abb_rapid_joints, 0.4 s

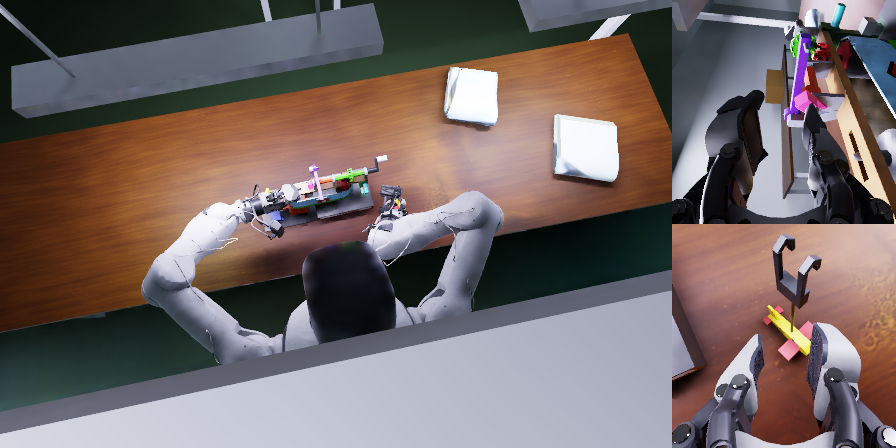R joints 23 -57 -56 -122 111 47 -78, 415 -271 72, 67 -41 -63, -40 -90 16, 35. L joints -20 -51 54 -83 66 40 53, 465 75 230, 14 -99 -5, -13 3 -99, 29. Camera 63 16 1425, 23 -4 -97, -20 -98 -1
T_ROB_R: MoveAbsJ [22.9,-57.2,-56.1,-121.9,110.6,47.0,-77.8], vmax, fine, tool0;
T_ROB_R: g_MoveTo 35.5;
T_ROB_L: MoveAbsJ [-19.8,-51.4,54.4,-82.6,66.3,39.7,52.9], vmax, fine, tool0;
T_ROB_L: g_MoveTo 28.6;

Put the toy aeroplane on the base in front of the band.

T_ROB_R: MoveAbsJ [22.7,-61.1,-61.5,-114.2,104.4,42.8,-68.1], vmax, fine, tool0;
T_ROB_R: g_MoveTo 31.2;
T_ROB_L: g_MoveTo 29.7;
